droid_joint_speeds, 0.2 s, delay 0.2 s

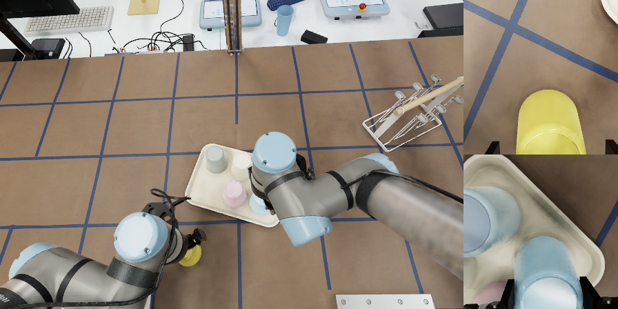R joints 113 -82 124 -134 -90 85, 370 -79 76, 1 0 -100, -89 -45 0, 61. L joints -109 -77 -146 -47 90 -46, 231 146 71, 0 0 -100, 45 -89 0, 87. Camera 181 -22 795, 42 4 -91, -2 -100 -5

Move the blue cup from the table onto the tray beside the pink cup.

[0.00, -0.01, 0.02, -0.02, 0.00, 0.00, 0.01, 0.00, 0.00, 0.00, 0.01, 0.00, 0.00, 0.47]
